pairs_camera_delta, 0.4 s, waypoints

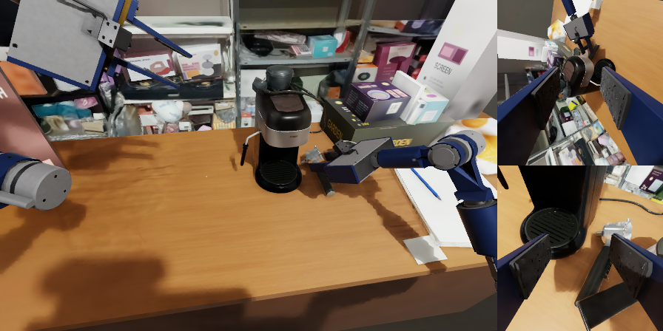R 211 -10 689, -45 2 89, 79 -46 40, 59. L -113 -152 365, 73 22 65, -45 86 22, 41. Base. Head -2 42. Camera 557, 0 -75 -66

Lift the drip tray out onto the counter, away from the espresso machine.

R: position x=-37 y=+2 z=+41 rotation rx=+2.1 ry=-3.2 rz=-8.1 grip=+1 | L: position x=+0 y=+0 z=+0 rotation rx=-0.1 ry=+0.0 rz=+0.0 grip=-1 | base forward=+0 left=+0 turn_left=+0.0
